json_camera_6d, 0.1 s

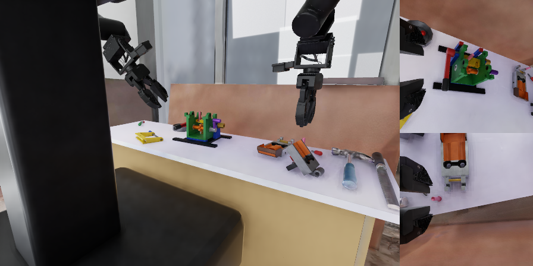R 355 -36 705, -1 96 26, 72 -17 67, 23. L -150 -121 817, 63 72 29, -30 57 -76, 40. Camera 231, 0 -97 -25
{"right": {"position": [0.355, -0.036, 0.705], "rotation": [-0.691, -0.201, 0.694, 0.723, -0.172, 0.669], "gripper": 0.023}, "left": {"position": [-0.150, -0.121, 0.817], "rotation": [0.716, -0.390, -0.579, -0.305, 0.571, -0.762], "gripper": 0.040}}

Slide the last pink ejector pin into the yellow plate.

{"right": {"position": [0.359, -0.033, 0.702], "rotation": [-0.689, -0.194, 0.699, 0.725, -0.172, 0.667], "gripper": 0.024}, "left": {"position": [-0.150, -0.121, 0.817], "rotation": [0.716, -0.391, -0.579, -0.304, 0.571, -0.762], "gripper": 0.041}}
